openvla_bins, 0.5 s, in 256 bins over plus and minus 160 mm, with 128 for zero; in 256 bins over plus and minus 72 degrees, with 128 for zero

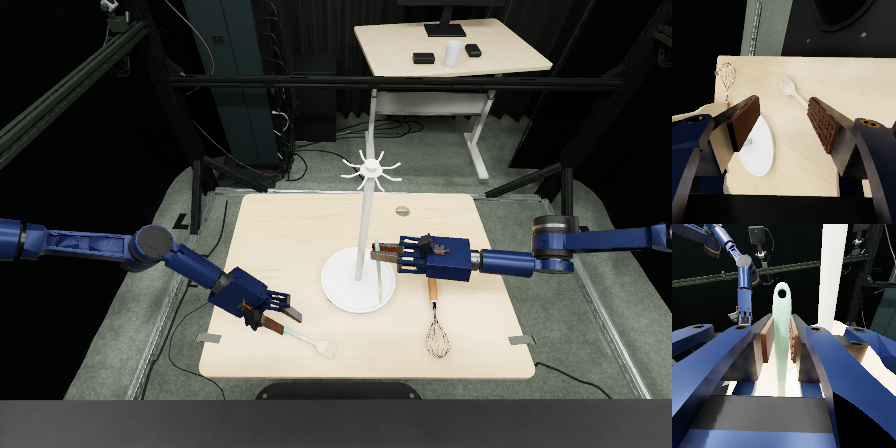R 91 59 681, -96 -7 25, 24 -65 72, 14. L -107 223 721, 66 58 47, -75 57 35, 50. Base. Camera 803, -1 -64 -77

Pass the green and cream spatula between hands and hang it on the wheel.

141 113 126 133 129 114 0 128 130 135 127 114 128 170 128 128 128
